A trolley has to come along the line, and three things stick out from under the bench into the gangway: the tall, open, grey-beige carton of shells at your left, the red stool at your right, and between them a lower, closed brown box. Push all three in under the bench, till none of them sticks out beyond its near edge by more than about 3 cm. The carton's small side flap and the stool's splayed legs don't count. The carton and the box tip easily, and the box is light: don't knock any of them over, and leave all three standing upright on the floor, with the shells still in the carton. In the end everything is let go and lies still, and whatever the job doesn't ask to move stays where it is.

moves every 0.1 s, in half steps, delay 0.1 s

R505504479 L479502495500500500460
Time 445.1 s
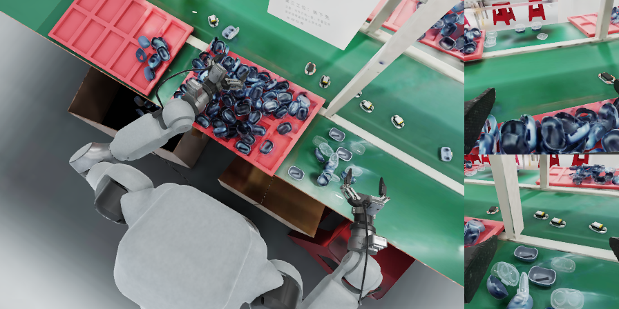C580 R606714277526526593596500473100e534722137 L506714373561527574577500436100e379725282

R509510460498500501500 L459504490500500500460
R519520439495504503500e476454458 L438508484500500500460e419426473
R520522433494504502500e475446454 L430510480500500500460e411412466
R520526430491504501500 L429514478499500503460
R520524430492504503500 L429516474498500504460
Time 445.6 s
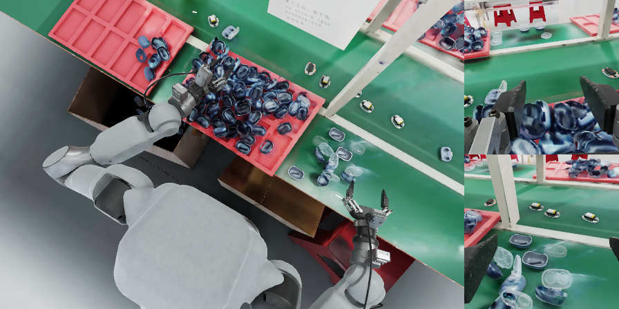C580 R609717266526529592596500472100e529715131 L494715370562526574577499436042e366713275

R519524429495504503500 L427514475498498504466
R520524430495504503500e472458473 L428514477498498501479
R520528430492504503500e476456473 L428514477498498501493
R517530430489502502500 L424518474
R517528430492504503500 L429516474498496504500
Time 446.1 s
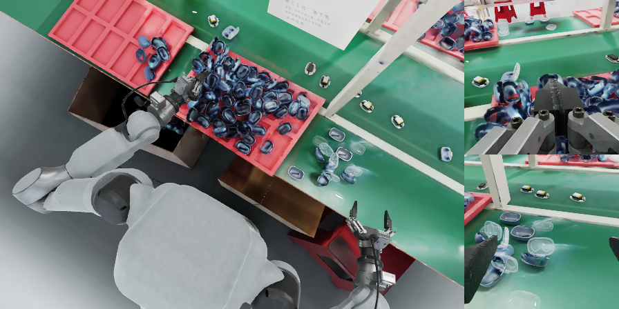C580 R612723250527534590596501471100e522706125 L477718364562528573577499436000e357702255

R520530430492506503500 L429520474496496505500
R517532430491504504500 L431516470
R517530433492504503500 L429518471497496502500
R518532431492506503500 L431524470497496502500
R516536431491506504500 L434524468498498504500
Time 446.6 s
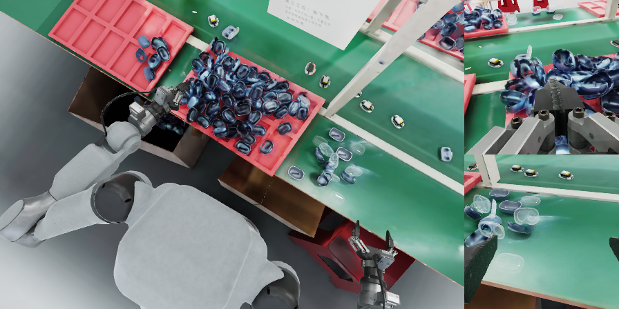C580 R616729234528541587595502468100e517700122 L461722357560530574578499437000e356693232

R515536434491504504500 L434528468496496505500
R515536434491504504500 L435528465496496505500
R515538434491504504500 L438530463
R513538435491504504500 L436532464495496503500
R513540435491506504500 L438536463495496503500
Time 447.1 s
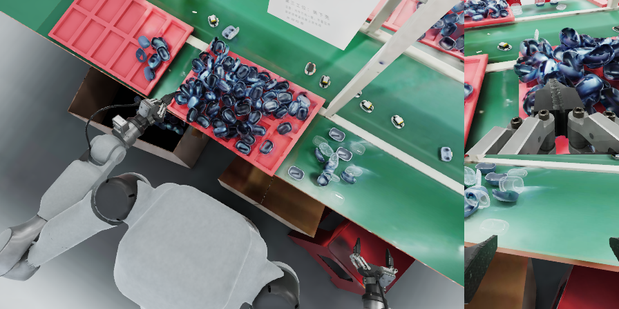C580 R618738219529548583594502466100e514696120 L447728348559533574578499438000e360682214

R513542435491506504500 L441536460495496503500
R513542438491504504500 L443538459495496503500
R513544438491504504500 L447540459495496503500
R511544439491504504500 L448544456495496503500
R510546440489504505500 L452546455495498503500
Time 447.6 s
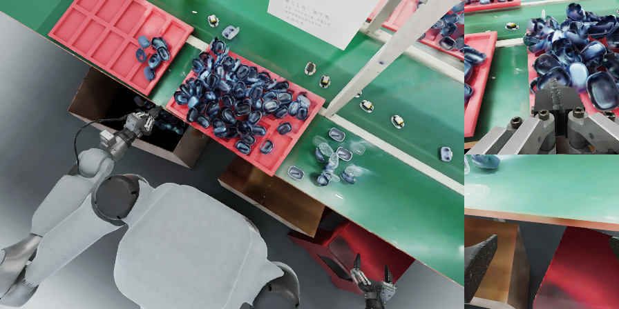C580 R621748204530555578593502462100e514692119 L434736338556536574580499440000e366673202

R509548443489504505500 L454550454495498503500
R509550443491504504500 L457552455495496503500
R508550444492504506500 L459552455495496503500
R508550444492504506500 L464552454495496503500e501470497
R509552446489504505500 L465556453495496503500e495470503
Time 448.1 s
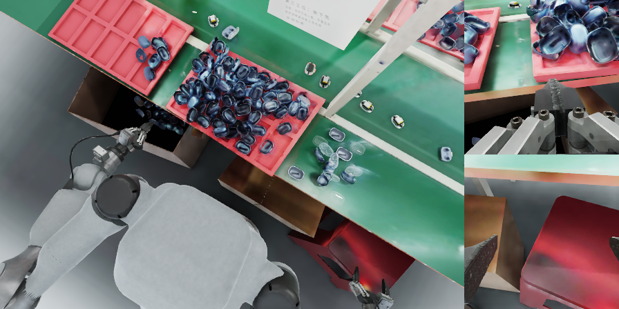C580 R624759190531562572591502459100e515691118 L424746327554539575581500442000e370668196

R507554447489504505500 L469560451492498503500
R506554449491504504500 L469562456492498503500
R506556449491504504500 L471562457495498503500
R508556451492504506500 L474560459497496502500e495500506
R510556454492504506500 L478564461496496501500e491504511
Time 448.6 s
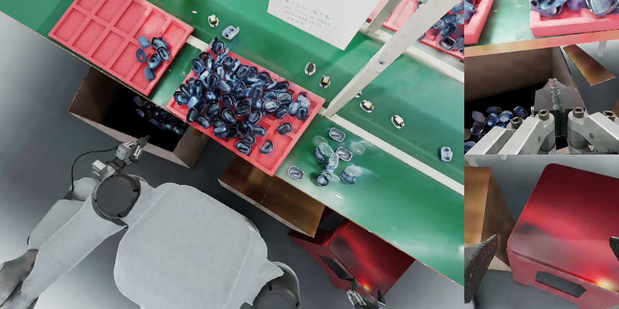C580 R625772178530570565590502456100e518691118 L417760317551543574582500443000e371666196

R507560454491504504500 L483570458494498502500
R507558457492504503500 L481568462495498503500
R506560459493504505500 L487566467495498503500
R509562460492504503500 L490570471
R507562461492504503500 L492568471496496501500
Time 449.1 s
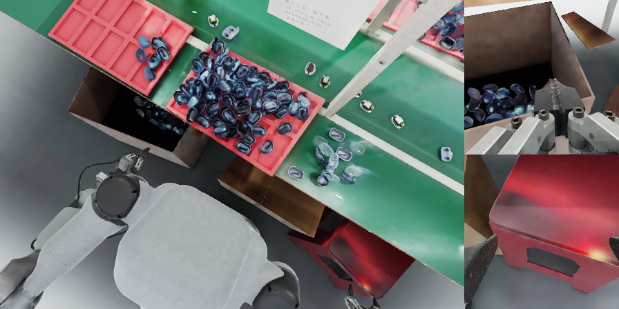C580 R627786167530575559589502454100e523693119 L413776308550547573583500444000e370671196

R507564464492504506500 L495572475496496501500e502538506
R508568465492504506500 L499572477497498502500e500542510
R508566470492504503500 L502572479
R507568471492504503500 L506572484497498502500
R509570477495502503500 L508576487
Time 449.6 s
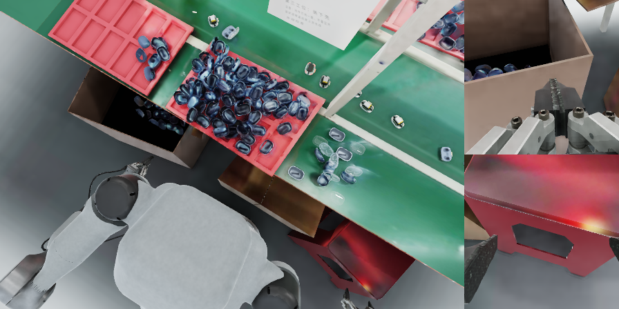C580 R629802159529580553587501451100e529698121 L413793302548550573584500445000e372681198

R510568479495502503500 L510574490497496499500
R509572482493504505500 L514574495e505554518
R511572488494504502500 L517572500497498502500e504552524
R512566492496502501500 L520568501
R505544494 L513542501
